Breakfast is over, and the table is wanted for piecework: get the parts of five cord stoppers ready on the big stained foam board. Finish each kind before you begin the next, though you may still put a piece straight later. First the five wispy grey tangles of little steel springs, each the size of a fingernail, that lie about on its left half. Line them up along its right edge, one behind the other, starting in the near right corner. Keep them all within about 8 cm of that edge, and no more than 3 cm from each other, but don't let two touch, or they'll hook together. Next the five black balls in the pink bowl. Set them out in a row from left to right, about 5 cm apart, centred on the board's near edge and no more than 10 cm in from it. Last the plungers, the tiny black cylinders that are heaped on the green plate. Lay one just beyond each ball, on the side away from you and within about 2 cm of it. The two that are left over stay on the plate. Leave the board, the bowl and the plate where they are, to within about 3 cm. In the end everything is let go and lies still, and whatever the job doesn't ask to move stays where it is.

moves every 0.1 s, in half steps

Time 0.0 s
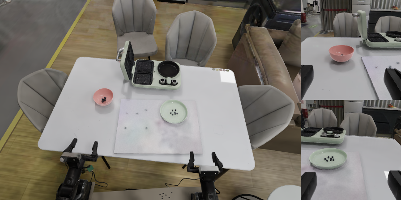C556 R566710318503509600600495498084 L426708331512507599599502487084

R492492503494496501466
R487484507490492501466
R470464521478484500479
R455442532470478499500
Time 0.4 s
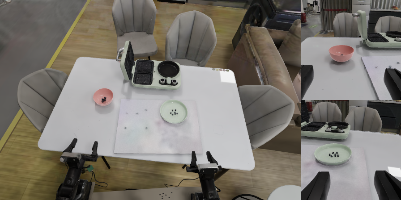C556 R563708319497518598600495504051 L426708331512507599599502487084

R433430556460470498500
R418430574451466494500
R400446593447464493500
R389462603447466489500
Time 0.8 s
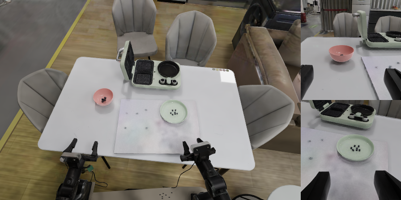C556 R549699330479544587596496526051 L426708331512507599599502487084

R381490607449468487500
R377508606450472484500
R377530600454476482500
R376544592456478482500
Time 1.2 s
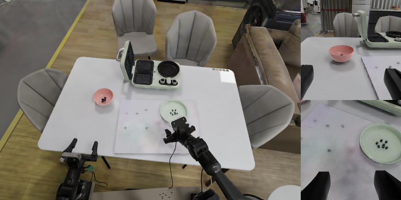C556 R531702346472568568591497541051 L426708331512507599599502487084

R381564581458480484500
R388570574462482483500
R401580563466486483500
R412582552468488483500
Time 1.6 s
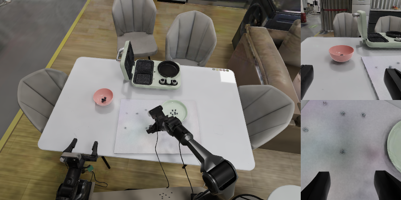C556 R512718360474585546586499551051 L426708331512507599599502487084

R431576540472490484500
R447570533475494486500
R464554525481496488500
R476542522483498490500
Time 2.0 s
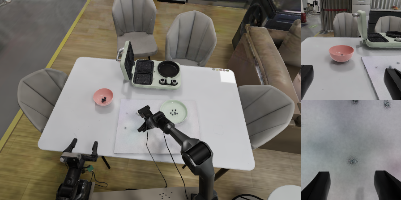C556 R500739367481594529583499556051 L426708331512507599599502487084

R485522515487500493500
R491508511489500495500
R496488504494500497500
R500474500
